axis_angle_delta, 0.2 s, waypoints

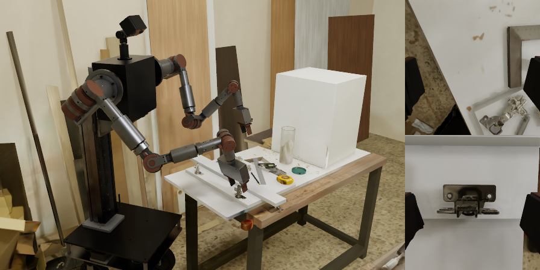R 571 -114 79, 18 30 -94, 85 -53 0, 72. L 470 449 141, 30 1 -95, 60 -78 18, 72. Camera 941 -1617 887, -32 88 -34, 94 34 0

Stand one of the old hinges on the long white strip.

right position: -0.1 0.0 -0.7; rotation: -0.29 0.95 0.11 0.4
left position: 0.2 0.0 0.1; rotation: 0.67 -0.31 -0.67 0.1
